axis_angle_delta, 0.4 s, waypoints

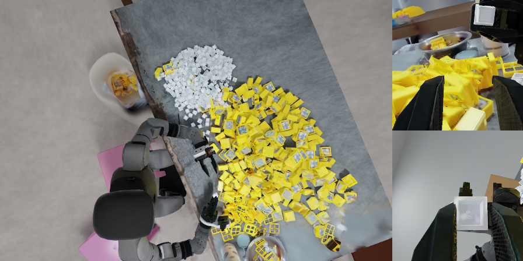R 272 -25 151, 30 90 31, 20 26 -94, 18. L 257 70 134, 40 -91 8, -89 -40 -22, 27. Camera 197 158 1062, 0 9 -100, 100 1 0

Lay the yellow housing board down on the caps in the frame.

right position: -0.8 -4.3 -3.0; rotation: -0.94 -0.03 -0.34 36.6; gripper: 1.2
left position: 1.5 6.1 -4.0; rotation: 0.65 0.67 0.35 36.6; gripper: 3.3
